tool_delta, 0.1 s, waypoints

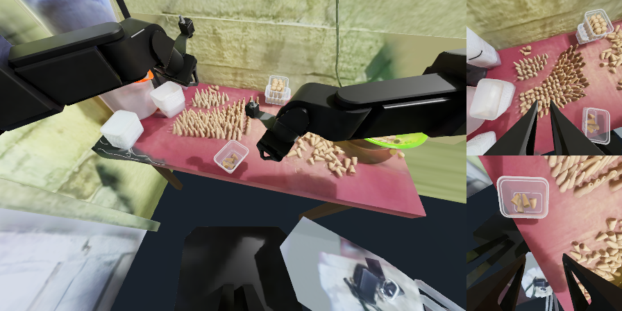R 103 348 227, -15 98 11, 59 0 80, 60. L -122 273 425, 27 82 50, 88 0 -47, 19. Base. Camera 465, 0 86 51, 100 0 0

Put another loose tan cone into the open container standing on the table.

R479514489499497503501 L500501500500500501501 B500500500
